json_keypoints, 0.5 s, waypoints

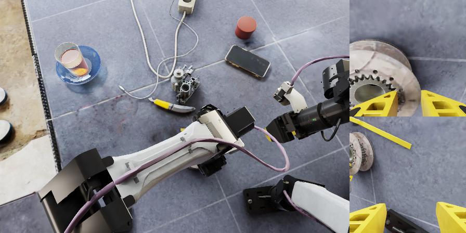R 170 -246 111, -1 47 -88, 25 -86 -45, 49. L 121 -60 53, -15 -7 -99, -91 -39 16, 22. Camera 59 34 694, 30 -4 -95, -12 -99 0
{"right": {"points": [170.8, -302.1, 217.5, 161.5, -216.6, 126.9, 178.9, -275.8, 95.6]}, "left": {"points": [138.3, -51.8, 171.3, 101.6, -68.0, 56.3, 139.9, -51.5, 49.5]}}

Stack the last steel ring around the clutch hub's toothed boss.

{"right": {"points": [170.9, -302.1, 217.6, 161.6, -216.9, 126.8, 179.0, -275.6, 95.9]}, "left": {"points": [138.8, -52.8, 168.4, 104.6, -68.6, 52.9, 138.4, -54.1, 47.0]}}
